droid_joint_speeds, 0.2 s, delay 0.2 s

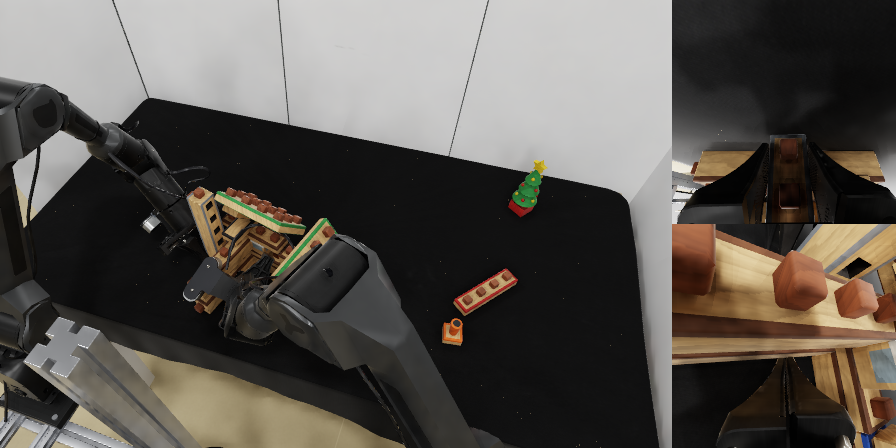R joints 72 130 -61 58 -31 -76, 243 113 21, 61 45 -65, 79 -30 54, 0. L joints 1 116 -52 -47 51 -36, 278 195 24, -14 -58 -80, 97 -23 -1, 31. Camera -133 -193 736, 60 20 -77, 32 -95 0

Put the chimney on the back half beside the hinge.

[0.06, 0.00, -0.05, -0.10, -0.07, 0.03, 1.00, -0.11, 0.00, 0.03, -0.10, 0.11, 0.00, 1.00]
